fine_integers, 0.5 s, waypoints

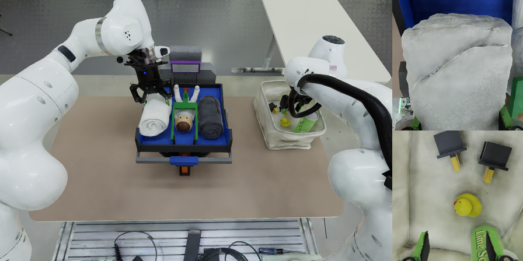R 616 -438 116, -2 5 -100, 25 -97 -5, 64. L 523 109 246, -38 -17 -91, 5 -98 17, 71. Camera 0 2 897, 55 -3 -83, -2 -100 3
61632,-43815,11639,-30639,-3957,282,6416,52344,10854,24611,29100,233,-5779,7137

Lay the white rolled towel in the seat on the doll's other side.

61700,-44817,10198,-30864,-4852,97,6418,52387,10795,23906,29098,237,-5729,3160
